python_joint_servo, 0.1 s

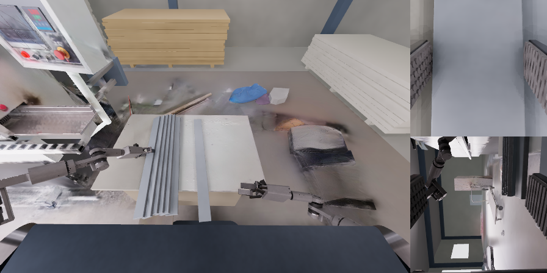R joints -107 77 72 -80 135 67 -42, 299 -168 145, 14 99 -5, 1 -5 -100, 67. L joints 67 64 -40 -77 -32 25 -71, 573 363 30, 53 -35 -78, 9 -88 46, 60. Torso joints 103. Base. Head 0 49. Camera 59 1 793, 65 0 -76, 1 -100 1
right.servo_j([-1.872, 1.339, 1.248, -1.391, 2.350, 1.172, -0.741])
right.gripper.move(0.067)
left.servo_j([1.162, 1.125, -0.707, -1.350, -0.555, 0.444, -1.241])
left.gripper.move(0.060)
torso.move(0.103)
base.move(0.000, 0.000, 0.000)
head.move(-0.001, 0.849)

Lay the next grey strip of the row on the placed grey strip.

right.gripper.move(0.069)
left.servo_j([1.162, 1.123, -0.708, -1.359, -0.555, 0.460, -1.239])
left.gripper.move(0.020)
base.move(0.000, 0.000, -0.001)
